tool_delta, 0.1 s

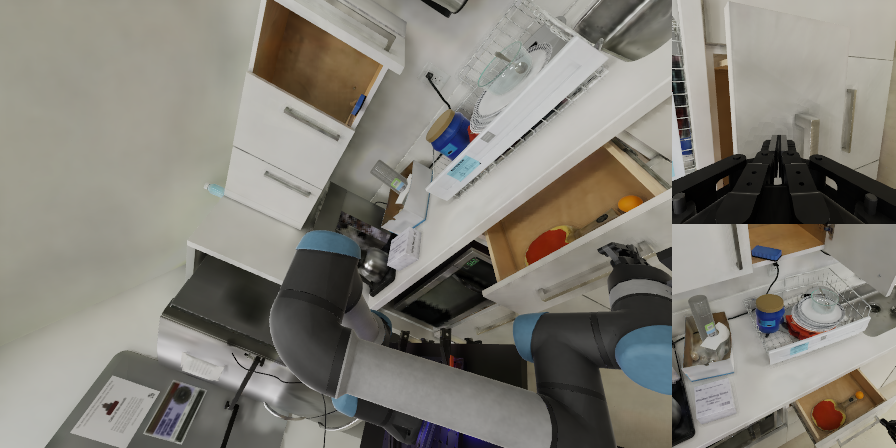R 49 611 467, 39 50 78, -22 87 -44, 1. Camera 551, -31 16 94, 45 89 0

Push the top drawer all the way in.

R501508520503500500499
